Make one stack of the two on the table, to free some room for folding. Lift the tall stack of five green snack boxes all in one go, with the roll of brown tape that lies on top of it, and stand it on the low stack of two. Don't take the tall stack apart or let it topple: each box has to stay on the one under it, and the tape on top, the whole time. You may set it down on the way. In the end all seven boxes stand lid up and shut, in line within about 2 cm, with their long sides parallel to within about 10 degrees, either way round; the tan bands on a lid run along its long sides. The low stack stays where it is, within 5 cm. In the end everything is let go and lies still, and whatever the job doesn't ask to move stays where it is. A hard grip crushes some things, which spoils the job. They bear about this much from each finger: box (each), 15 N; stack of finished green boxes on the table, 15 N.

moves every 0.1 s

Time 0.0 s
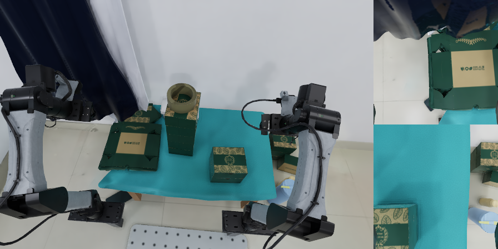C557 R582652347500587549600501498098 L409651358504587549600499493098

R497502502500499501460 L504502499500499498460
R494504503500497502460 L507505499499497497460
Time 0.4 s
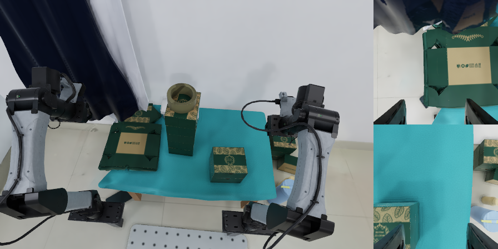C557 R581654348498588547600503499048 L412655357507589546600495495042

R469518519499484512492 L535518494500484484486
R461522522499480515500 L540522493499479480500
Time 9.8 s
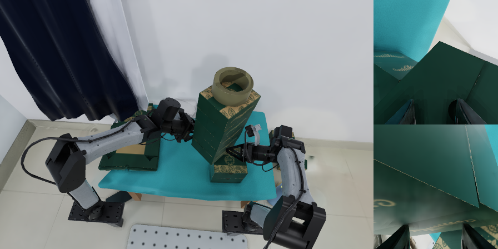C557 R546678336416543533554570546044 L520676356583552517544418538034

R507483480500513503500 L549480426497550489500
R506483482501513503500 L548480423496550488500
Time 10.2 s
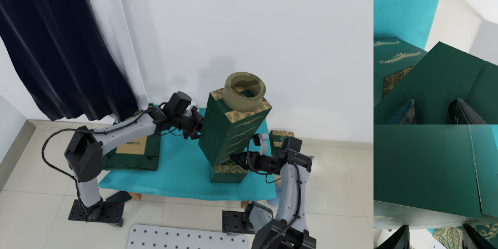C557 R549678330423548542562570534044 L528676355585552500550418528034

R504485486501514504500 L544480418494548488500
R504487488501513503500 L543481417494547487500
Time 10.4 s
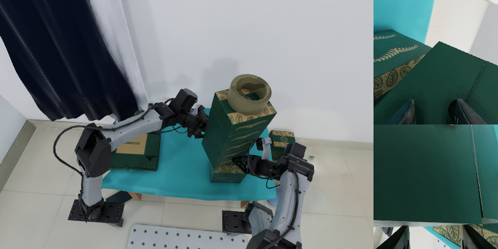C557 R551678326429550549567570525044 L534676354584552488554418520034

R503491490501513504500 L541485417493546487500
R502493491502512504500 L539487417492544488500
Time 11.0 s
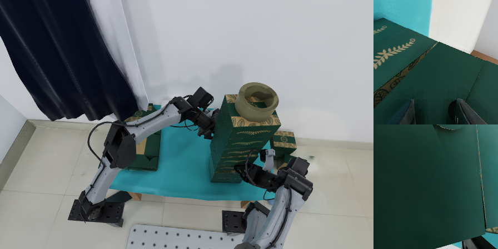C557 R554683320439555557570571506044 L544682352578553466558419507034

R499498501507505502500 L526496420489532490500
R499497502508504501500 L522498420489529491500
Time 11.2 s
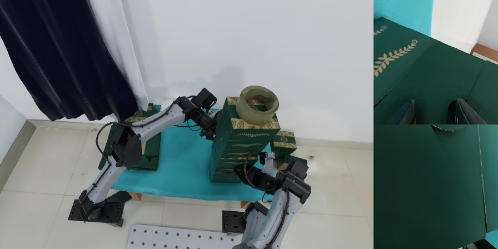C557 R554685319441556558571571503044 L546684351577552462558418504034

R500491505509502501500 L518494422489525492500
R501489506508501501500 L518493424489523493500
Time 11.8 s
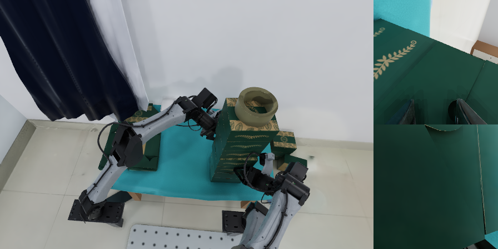C557 R554686319442556559570571503044 L547684351577551461556417501034

R501504490496500499500 L500506511502499503500
R501501483497501498500 L500504515
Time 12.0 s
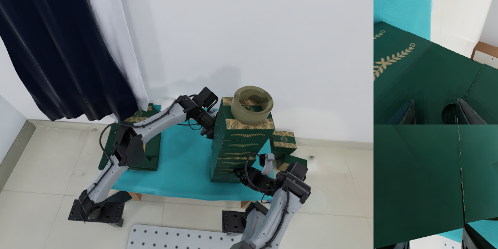C557 R553687317440557556567574497044 L547684352576553462557418500034

R502499488502499495500 L501505510
R504498496506497492500 L500505507
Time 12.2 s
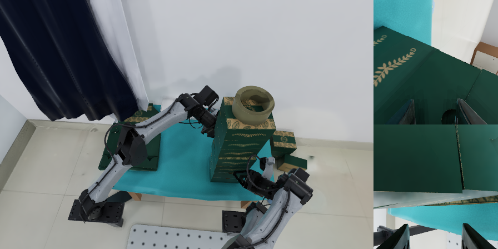C557 R553687315440557556567574496044 L548684354576553462557418499034

R504498499505496493500 L498504503
R503498499503498494500 L499505500
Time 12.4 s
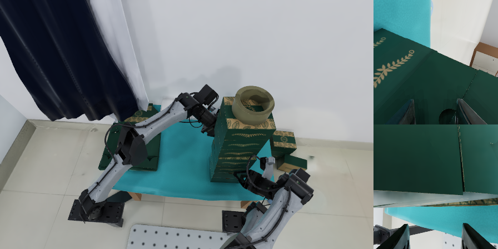C557 R554687315440557557568573498044 L548683355576553463557418499034

R502497499503498495500 L498507499
R502497499502499495500 L499507499
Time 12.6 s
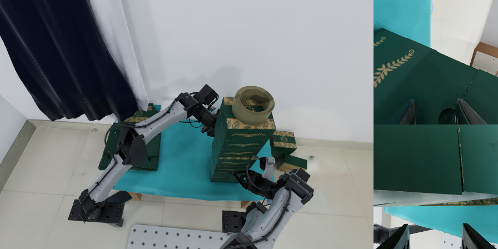C557 R554687315440557556569573499044 L547683355576553463557418499034

R502497500502499496500 L499507500
R502496500502500496500 L499506500
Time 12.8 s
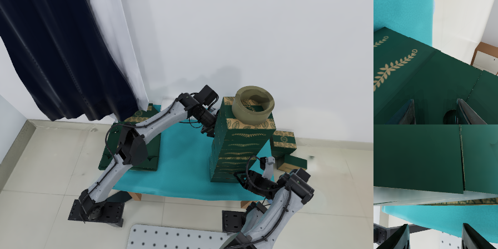C557 R554687315441558556570572499044 L547684354575554462558418499034

R501497500 L500503500
R500498500
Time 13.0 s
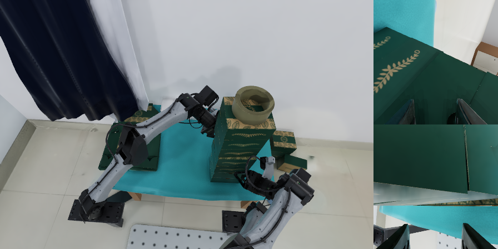C557 R554687315442559557571570500044 L547685354575554462558419499034

hold
hold
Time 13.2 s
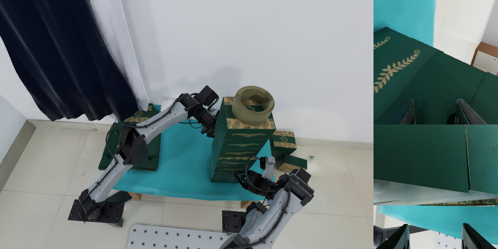C557 R554686315443559557572570501044 L547685354575554462558419499034

hold
hold
R503502499498500498500 L496499502
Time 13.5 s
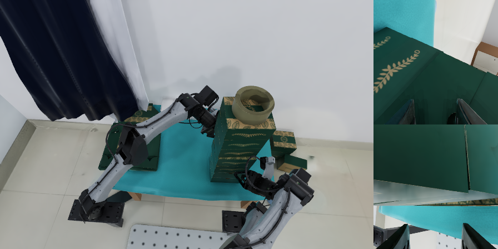C557 R554686315443559557572570500044 L547685355575554462558419499034

R506504498497500495500 L493499504
R515509495494500488509 L485497507500500500509
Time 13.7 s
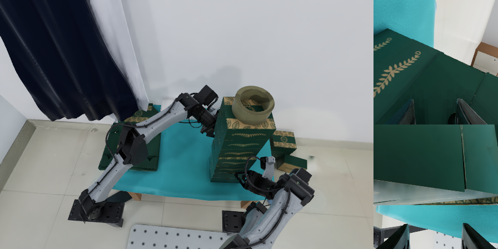C557 R555687314445561556574567499045 L546686356575554462558419499036

R521514492491500483509 L478496509500500500509
R530517487488500477520 L471494509500500500523
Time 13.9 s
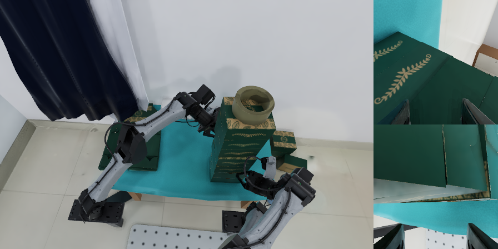C557 R557688314449566555578563497052 L544688358575555463560420500042

R536518484485500473516 L467486508500501498519
R538516482484500473523 L468476505502502496527
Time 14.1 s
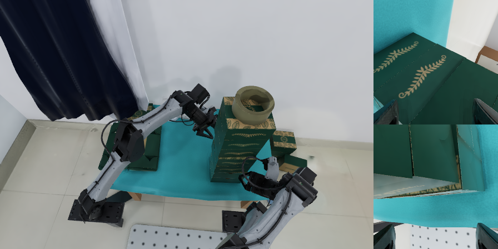C557 R563690311461577550586549491071 L538690361573557463562422502065

R539514480483500474516 L471472503503503495519
R533511483486500479523 L478474499502503495528
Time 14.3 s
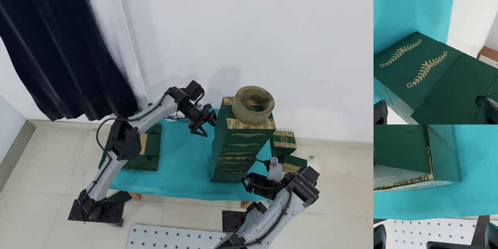C557 R568691308471585544592538487086 L533688363574557464561421502083

R526509487489499483516 L485479497502503495519
R517507492493499490508 L491483494501503496509
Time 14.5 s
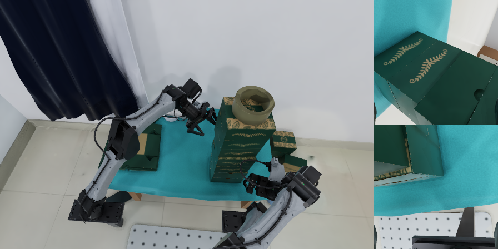C557 R571692306478589540594530484097 L531687364574556464561420500097

R511504495495499494500 L495484492500503497500
R506503498497498497500 L497484492500502497500
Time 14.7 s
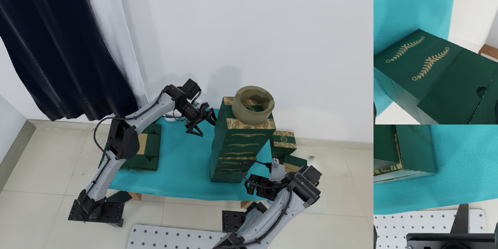C557 R572693306481590538595527484098 L530687363574556463561421500097

R505502499498498498500 L498483494501501496500
R504502500 L499483494501501496500
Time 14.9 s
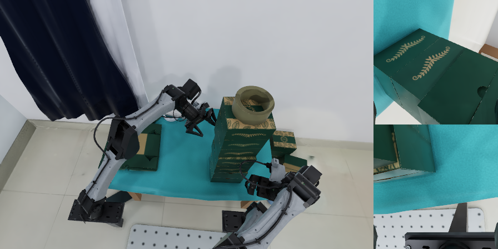C557 R573693305481591537595526484098 L530687363574556462561421500097

R503502501 L499483494501501496500
R502501501 L499483495501501496500
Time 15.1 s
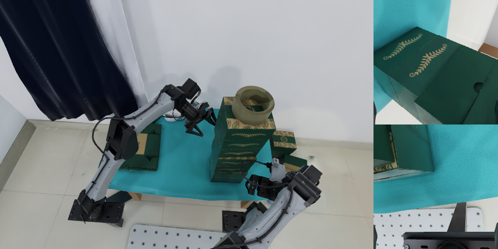C557 R573693305481591537595526484098 L530685362574555462560420500097

L500489497
L500496498
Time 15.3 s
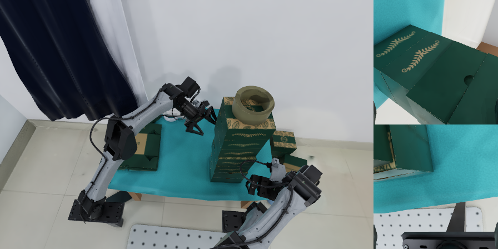C557 R573693305481591536595526484098 L530682362575554463558419499097

L500502499
L500504500
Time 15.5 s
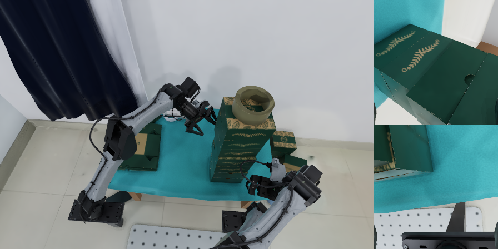C557 R573693305482591536595526484098 L530682362575554462558418499097

hold
hold
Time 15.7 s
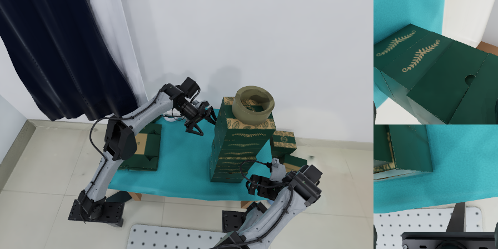C557 R573693305482591536595526484098 L530683362575554462558419499097

hold
hold
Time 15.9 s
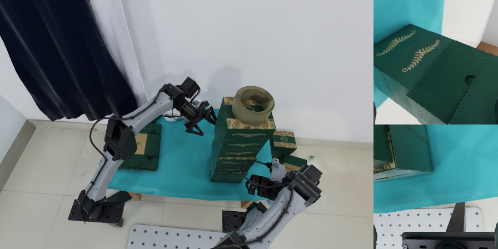C557 R573693305481591536595526484098 L530683362575554462558418499097

hold
hold
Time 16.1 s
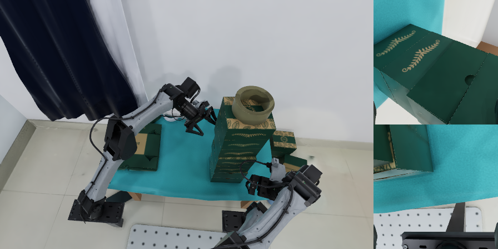C557 R573693305481591536595526484098 L530683362575554462558418499097

hold
hold
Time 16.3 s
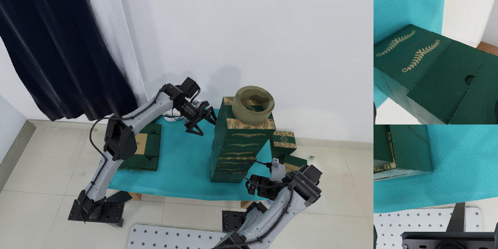C557 R573693305481591536595526485098 L530683362575554462558418499097

hold
hold
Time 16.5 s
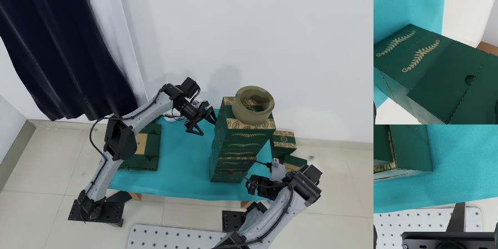C557 R573693305481591536595526485098 L530683362575554462558418499097

hold
hold
